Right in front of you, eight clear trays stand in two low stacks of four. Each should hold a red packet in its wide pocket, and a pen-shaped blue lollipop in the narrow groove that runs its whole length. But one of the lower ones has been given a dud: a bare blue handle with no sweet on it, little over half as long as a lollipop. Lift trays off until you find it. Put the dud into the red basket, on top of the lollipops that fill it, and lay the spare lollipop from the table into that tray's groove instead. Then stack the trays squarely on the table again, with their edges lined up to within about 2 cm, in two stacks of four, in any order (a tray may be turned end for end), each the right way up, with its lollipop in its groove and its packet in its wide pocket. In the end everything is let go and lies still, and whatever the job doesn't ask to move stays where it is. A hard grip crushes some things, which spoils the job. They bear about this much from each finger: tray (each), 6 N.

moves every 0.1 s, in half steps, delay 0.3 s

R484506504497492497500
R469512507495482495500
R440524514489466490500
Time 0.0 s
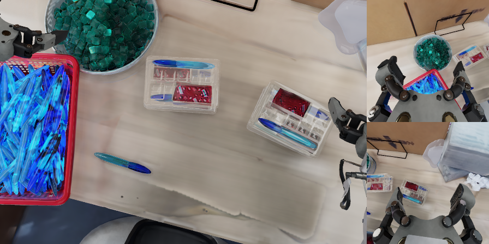C581 R578677292508559580599500490121e560671170 L440674327541561568586497450121e423667212

R420534517485454487500
R406538520482446486500
R403538525484444483500
R401540526484444483500
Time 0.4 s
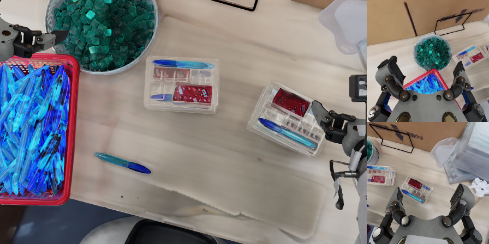C581 R569681294497564577600495507121e563671173 L440674327541561568586497450121e423667212

R401540526482444484500
R401538526482444484500e532480591
R400536528484442483500e526474599
R405538525483442481500
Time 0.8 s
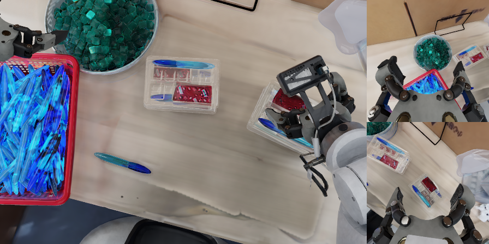C581 R548690297476574563588488547121e570670184 L440674327541561568586497450121e423667212

R404538527483444481500
R396536529484444483500
R393534527482442486500e478438622
R395532527482446486500e467426621
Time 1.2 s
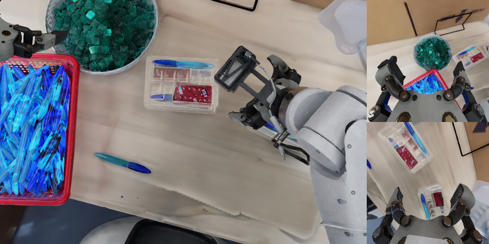C581 R528699301465585539560488579121e572665203 L440674327541561568586497450121e423667212

R410532530486450483500
R425522522489464488500
R442512516494476491500
R471504509497488497500e481464533
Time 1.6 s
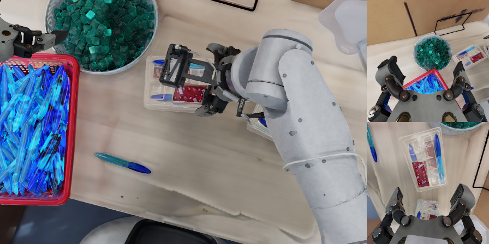C581 R508707305463592514523495597121e565654225 L440674327541561568586497450121e423667212

R486500503e502478518
R507500504
R507502503
hold
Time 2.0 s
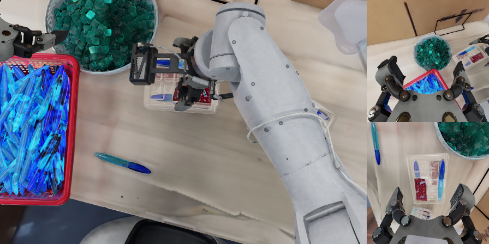C581 R497710307465594504508499600121e556646235 L440674327541561568586497450121e423667212

hold
R504516501500496498500
R508532500500494498500
R503538497
R504536499
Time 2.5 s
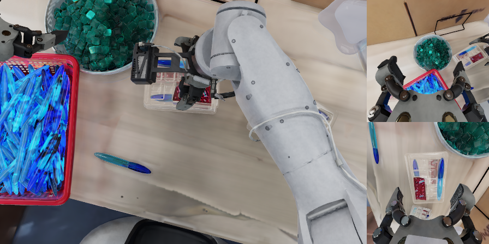C581 R498710307466594504508499600121e557645236 L440674327541561568586497450121e423667212

R502532500e505486511
R500530498e505482511
R506518501
R508508500
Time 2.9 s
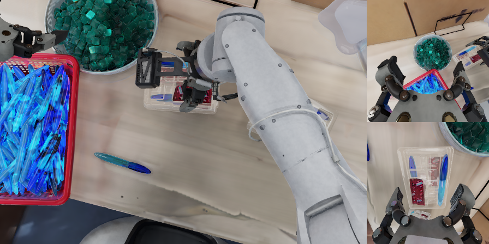C581 R499717307466594503506499600121e556644237 L440674327541561568586497450121e423667212

hold
hold
R500500500500498500495
R500500500500498500495
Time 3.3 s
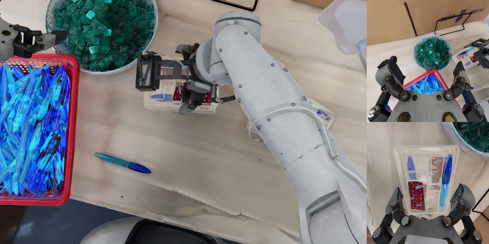C581 R499720307467594503505499600121e557642238 L440674327541561568586497450121e423667212

R500500500500500500495
R498500500500500500495
R498500500500500500495e505494505
R498500500500500500495e505494505
R502500501502500500495
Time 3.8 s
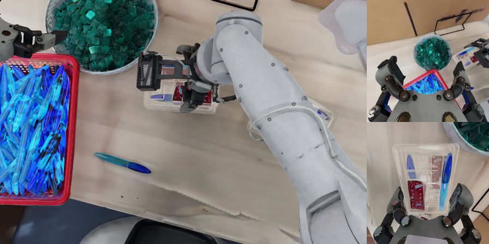C581 R500720307467594503505499600116e557642238 L440674327541561568586497450121e423667212

R502500501500500500495
R500500498500500500495
R498500499500500500495
R498500499500500500495
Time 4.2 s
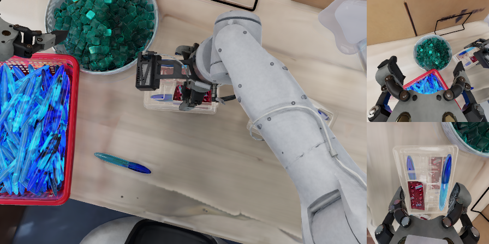C581 R499720307467594503505498600109e557641239 L440674327541561568586497450121e423667212

R500500500500500500495
R500500502500500500508
R502480500
R504460499
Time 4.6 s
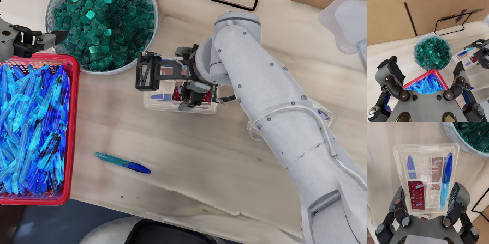C581 R499720307467594503505499600107e557641239 L440674327541561568586497450121e423667212

R533440492500506502500
R566432482502512501500
R599452474502518500500e622490467
R610472468500520500500e621484457
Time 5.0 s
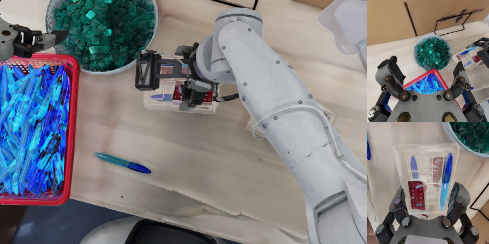C581 R500715306467594502506499600107e561641238 L440674327541561568586497450121e423667212

R626492466501524496500
R623498465501526498500
R620504459500526500500
R620504461500526500500
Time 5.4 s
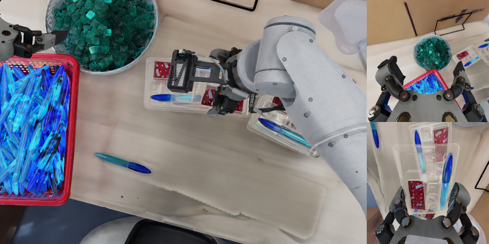C581 R517706301467594507518499598107e581640231 L440674327541561568586497450121e423667212

R616514462500524500500
R612526463500520500500
R585536469498514499500
R558538478498508499500
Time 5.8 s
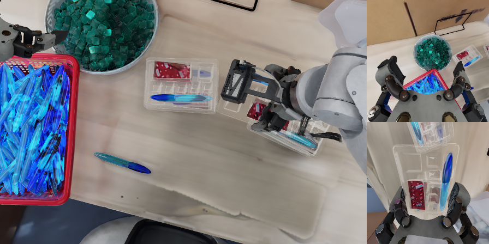C581 R540706294469594514536498593107e598640218 L440674327541561568586497450121e423667212

R524530490
R511526495
R500514498
R497508497
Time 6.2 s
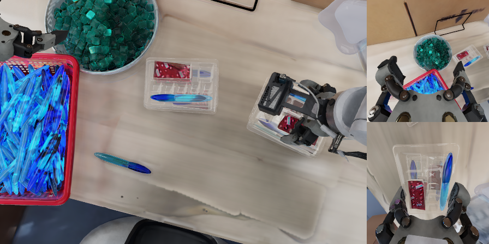C581 R555712290470594516543498590107e604639209 L440674327541561568586497450121e423667212

hold
hold
hold
R498500499500500500514
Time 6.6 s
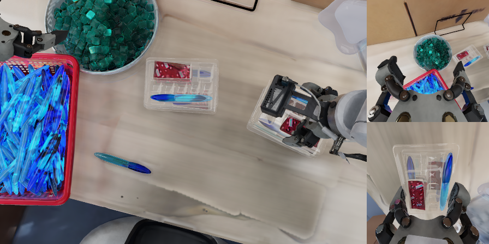C581 R556715289470594516544499590107e604640208 L440674327541561568586497450121e423667212

R498500500500500500514
R498500500500500500510
hold
hold
hold
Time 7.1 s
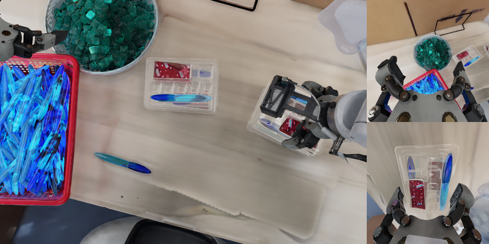C581 R555715289470594516544499590119e604640208 L440674327541561568586497450121e423667212

hold
R500480500
R500462500
R476452512502494500500
R452454522502488500500
R407468532502478501500
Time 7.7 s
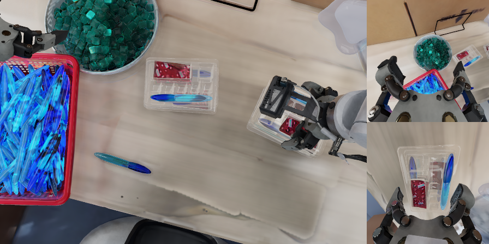C581 R555713289470594515544499590120e604639209 L440674327541561568586497450121e423667212

R382484540502472501500
R368494542500472502500
R366494542500472502500
R367496544500470502500
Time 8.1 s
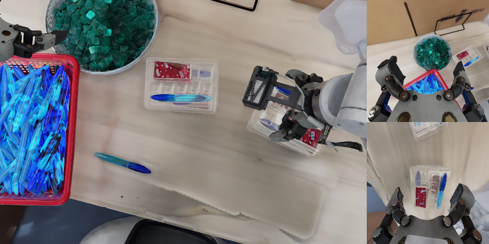C581 R544706293469594513534499594120e600639216 L440674327541561568586497450121e423667212

R369498544500472502500
R380516539500478500500e394480566
R390536532500482500500e394480554
R427536523500488498500
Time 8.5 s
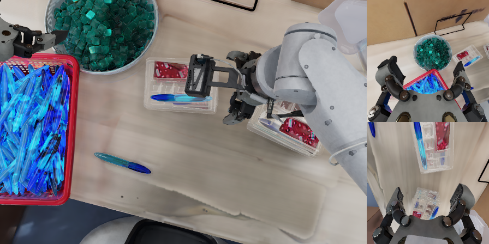C581 R519707301467594506515499599120e582640231 L440674327541561568586497450121e423667212

R450528514500492500500
R477512508
R492504502
hold
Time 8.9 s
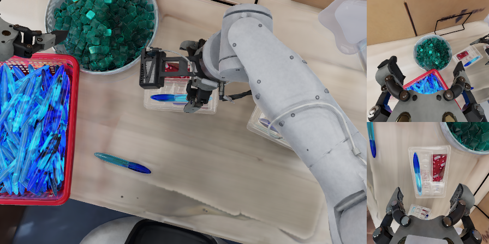C581 R500713306466594503504499600120e564637240 L440674327541561568586497450121e423667212

hold
hold
hold
R499516504
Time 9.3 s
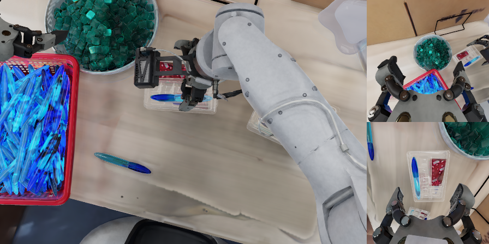C581 R499714307466594502503499600120e561637241 L440674327541561568586497450121e423667212

R497534507
R499540502
R498538499500498498500
R500534498e481492507
R499532496e481490507
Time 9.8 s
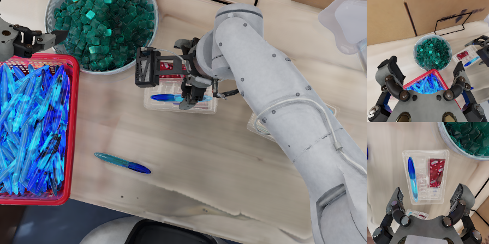C581 R499717308466594503503498600120e558637241 L440674327541561568586497450121e423667212

R504518501
R502506501
hold
hold
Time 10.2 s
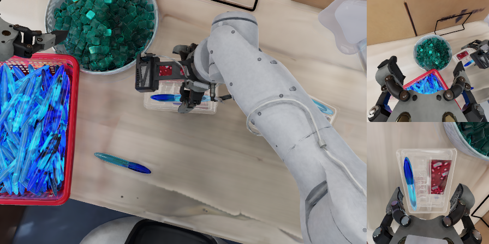C581 R498724308466594502502499600120e555636242 L440674327541561568586497450121e423667212

R502500501500502500495
R502500501500500500495
R500500500500500500495
R502500500500500500495
R500500500500500500495
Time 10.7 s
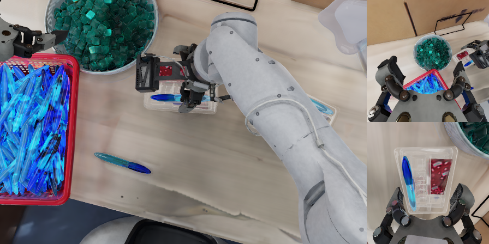C581 R498724308466594502502498600118e554636242 L440674327541561568586497450121e423667212

R500500500498500500495
R500500500500500500495
R498500500500500500495
R500500498500500500495
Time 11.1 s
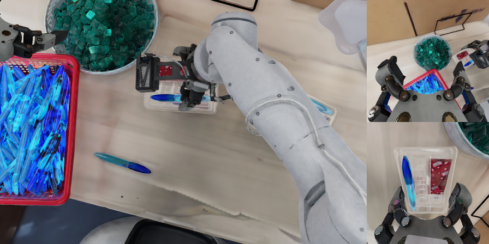C581 R499724308467594502502498600112e554636242 L440674327541561568586497450121e423667212

R502502500500500500495
R500500500500500502495
R500502500500500500495
R502502500500500500508
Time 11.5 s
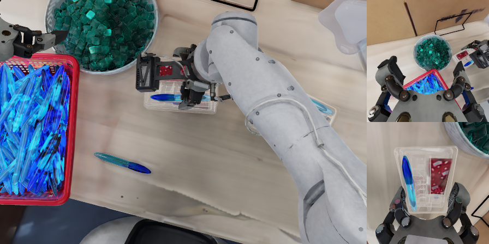C581 R498724308467594502502498600107e554636242 L440674327541561568586497450121e423667212

R500484498 L515508492499508504460
R500466498 L530516487496516507460
R525442494 L556534474491532514460
R551428490 L574546466489544521460e434484516
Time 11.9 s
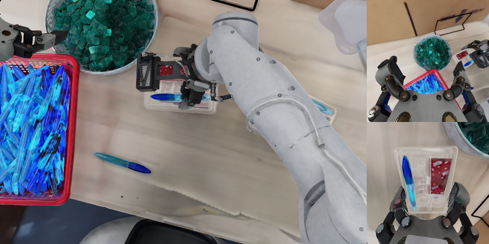C581 R498724308466594502502498600106e555636242 L440675327542561568586497449115e423667212

R577426486e610468488 L589552460487552524460e421478529
R586430482502502500500e609460482 L592558455486556528460
R601450476501506498500 L596558455486556528470
R607466473502510500500 L597552458488554526483e468474571
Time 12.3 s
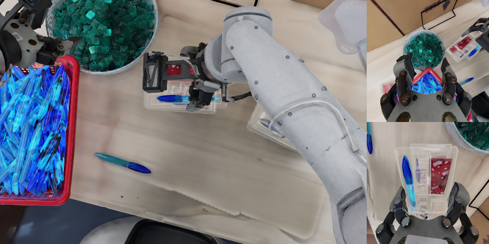C581 R504713305466594501502499600106e568634240 L452681321549569553572502430056e417666215

R612484469500512500500 L595554459488554526494e472470581
R612494469500514500500 L591556458488556528500
R611500467500516500500 L597556456487552524500
R609502466500516500500 L601556457489546521500e543480576
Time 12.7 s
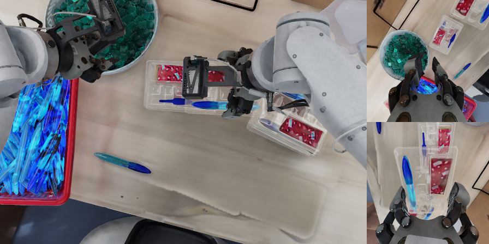C581 R522704299466594503506499600106e587629234 L471693311550583526539505408018e410662226

R605502467500516500500 L597556458492536516500e542482564
R599500468500514500500 L588554463495530514500
R576500476500510500500e541478457 L556550474496518509500
R554500485500508500500e528478473 L530544487497508503500
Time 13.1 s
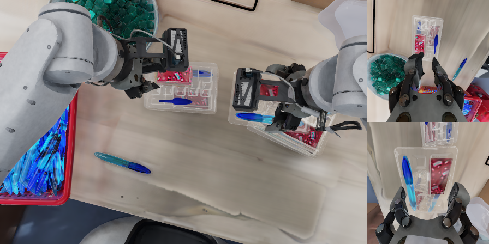C581 R543704293467594506515499599106e602627223 L490705302541591502505500400018e415658240

R527498494 L506526499e490488517
R510498500 L503508497e483486516
L497500503
hold
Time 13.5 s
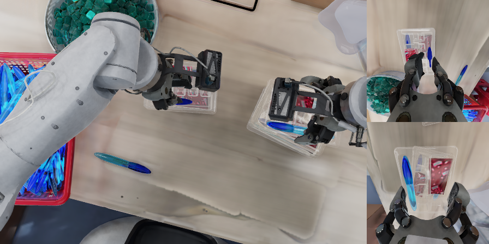C581 R556704289467594508522499598106e609624215 L499714298536593496495498400018e421657244

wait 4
L491512498502496501500
L482524494502494501500
L485532489e474490502
L493532496e477484516
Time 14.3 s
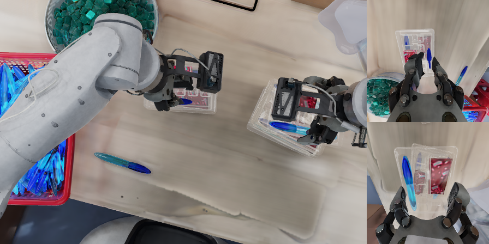C581 R557704289467594508522499598106e609624215 L499715298536593496495498400018e419656246

L494526501
L496520501
L500510498
L501504498e496494507
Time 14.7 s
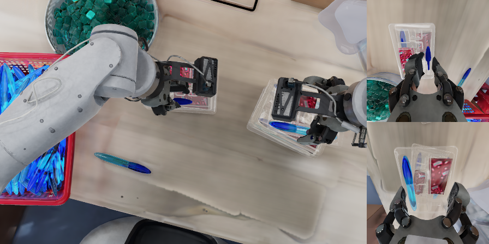C581 R557704289467594508522499598106e609624215 L498720297536593498497499400018e416655246

L501502498e496494507
hold
hold
hold
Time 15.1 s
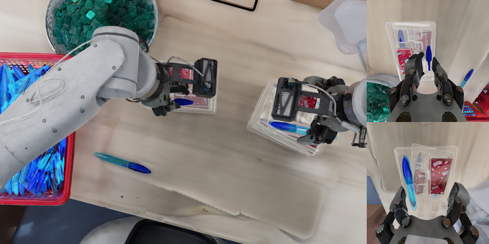C581 R557704289467594508522499598106e609624215 L498722297536593498497499400018e416654247

L500502498500500500495
L500502498500500500495
L500502498500500500495
Le494492508
Le494492508
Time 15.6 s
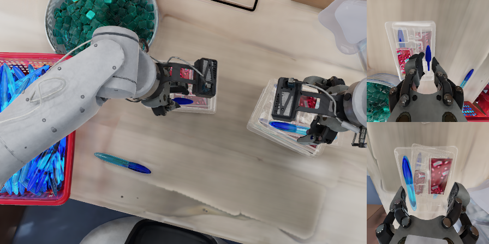C581 R557704289467594508522499598106e609624215 L497722297536593498497499400015e415654248

hold
L500484500
L500470500
L503462503
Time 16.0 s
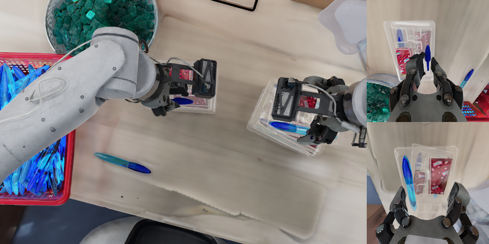C581 R557704289467594508522499598106e609624215 L497723297536593498497499400012e415653248

L501462506e484478520
L501474506e486480520
L499490504
hold
